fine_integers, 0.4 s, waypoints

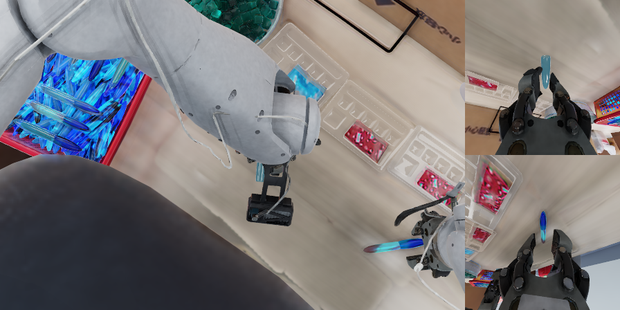R 387 -256 55, 0 1 -100, -71 -71 -1, 33. L 352 41 53, -1 0 -100, -51 86 1, 13. Camera 193 -13 972, 14 10 -98, 60 -80 0
38733,-25624,5539,-28902,12014,142,3338,35213,4084,5348,8286,-30220,-48,1334

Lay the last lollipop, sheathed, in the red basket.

38909,-25793,5409,-29025,12167,-41,3430,35426,4001,7827,8306,-30235,61,0
